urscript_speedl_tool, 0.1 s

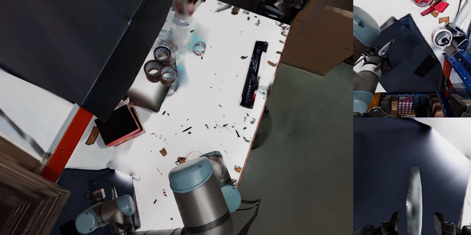R -317 1028 -195, 0 100 1, 94 -1 33, 58. L -294 651 -381, -44 88 19, -40 -1 -92, 87. Camera 1079, 0 97 24, 100 0 0

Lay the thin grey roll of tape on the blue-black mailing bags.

speedl(in_tool([0.000, 0.000, -0.021, 0.00, 0.00, 0.00]), a=5) # right
rq_move(86) # right
speedl(in_tool([0.000, 0.000, 0.000, 0.00, 0.00, 0.00]), a=5) # left
rq_move(1) # left
